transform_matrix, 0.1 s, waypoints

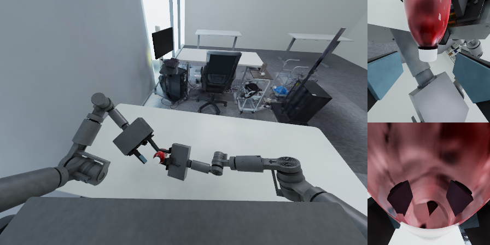R 390 123 200, 31 94 -12, 68 -14 72, 47. L 348 146 281, -53 -68 -51, 44 -73 52, 69. Base. Camera 68 0 764, 70 1 -71, 2 -100 1
right matrix: -0.659 0.683 0.315 0.390 0.306 -0.138 0.942 0.123 0.687 0.717 -0.118 0.200; gripper: 0.047
left matrix: 0.721 0.441 -0.534 0.348 -0.053 -0.734 -0.677 0.146 -0.691 0.517 -0.506 0.281; gripper: 0.069
base: 0.000 0.000 0.000

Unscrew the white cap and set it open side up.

right matrix: -0.650 0.690 0.318 0.390 0.307 -0.144 0.941 0.123 0.695 0.709 -0.118 0.200; gripper: 0.040
left matrix: 0.721 0.440 -0.536 0.346 -0.053 -0.736 -0.675 0.145 -0.691 0.515 -0.507 0.279; gripper: 0.064
base: -0.001 0.000 -0.001
